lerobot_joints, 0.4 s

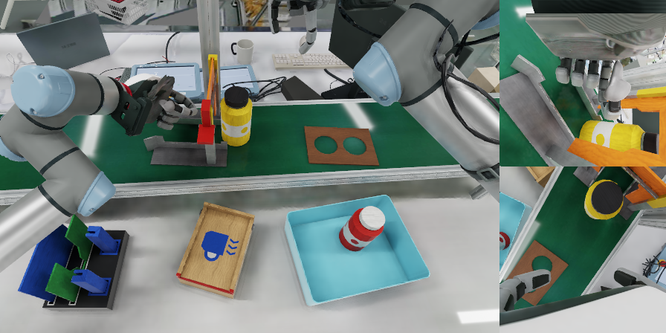R joints 71 -38 95 -66 -250 71, 741 -110 483, -7 12 -99, 81 59 1, 70, tips -28 75 214, -28 166 215, -33 93 138, -54 91 136, -77 93 132. L joints -52 -127 -92 -129 257 -160, 720 101 278, -6 -92 -38, 86 15 -49, 0, tips 4 121 187, 7 136 191, 21 107 130, 41 110 127, 63 116 119. Camera 182 11 825, 56 -6 -83, -4 -100 5
{"right_j1.pos": 71.1, "right_j2.pos": -37.9, "right_j3.pos": 94.8, "right_j4.pos": -66.5, "right_j5.pos": -249.6, "right_j6.pos": 70.7, "right_grip.pos": 66, "right_thumb_x.pos": -28.1, "right_thumb_y.pos": 74.6, "right_thumb_z.pos": 214.0, "right_index_x.pos": -27.7, "right_index_y.pos": 165.5, "right_index_z.pos": 215.0, "right_middle_x.pos": -33.3, "right_middle_y.pos": 93.0, "right_middle_z.pos": 137.8, "right_ring_x.pos": -54.1, "right_ring_y.pos": 90.8, "right_ring_z.pos": 136.1, "right_little_x.pos": -76.9, "right_little_y.pos": 93.2, "right_little_z.pos": 131.9, "left_j1.pos": -51.9, "left_j2.pos": -127.3, "left_j3.pos": -92.3, "left_j4.pos": -128.9, "left_j5.pos": 256.9, "left_j6.pos": -160.1, "left_grip.pos": 0, "left_thumb_x.pos": 3.7, "left_thumb_y.pos": 121.0, "left_thumb_z.pos": 187.2, "left_index_x.pos": 7.2, "left_index_y.pos": 136.4, "left_index_z.pos": 190.7, "left_middle_x.pos": 20.7, "left_middle_y.pos": 106.6, "left_middle_z.pos": 130.4, "left_ring_x.pos": 41.3, "left_ring_y.pos": 109.5, "left_ring_z.pos": 126.7, "left_little_x.pos": 62.7, "left_little_y.pos": 115.6, "left_little_z.pos": 119.1}

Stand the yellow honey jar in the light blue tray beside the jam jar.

{"right_j1.pos": 58.3, "right_j2.pos": -36.4, "right_j3.pos": 88.5, "right_j4.pos": -61.9, "right_j5.pos": -261.2, "right_j6.pos": 80.8, "right_grip.pos": 73, "right_thumb_x.pos": -28.1, "right_thumb_y.pos": 75.2, "right_thumb_z.pos": 213.9, "right_index_x.pos": -27.7, "right_index_y.pos": 165.2, "right_index_z.pos": 215.0, "right_middle_x.pos": -33.3, "right_middle_y.pos": 93.0, "right_middle_z.pos": 137.9, "right_ring_x.pos": -54.1, "right_ring_y.pos": 90.8, "right_ring_z.pos": 136.3, "right_little_x.pos": -76.9, "right_little_y.pos": 93.2, "right_little_z.pos": 131.8, "left_j1.pos": -51.8, "left_j2.pos": -127.3, "left_j3.pos": -92.2, "left_j4.pos": -128.9, "left_j5.pos": 257.0, "left_j6.pos": -160.1, "left_grip.pos": 0, "left_thumb_x.pos": 3.7, "left_thumb_y.pos": 120.2, "left_thumb_z.pos": 187.8, "left_index_x.pos": 7.2, "left_index_y.pos": 136.3, "left_index_z.pos": 190.6, "left_middle_x.pos": 20.7, "left_middle_y.pos": 106.6, "left_middle_z.pos": 130.2, "left_ring_x.pos": 41.2, "left_ring_y.pos": 109.5, "left_ring_z.pos": 126.6, "left_little_x.pos": 62.6, "left_little_y.pos": 115.6, "left_little_z.pos": 118.9}
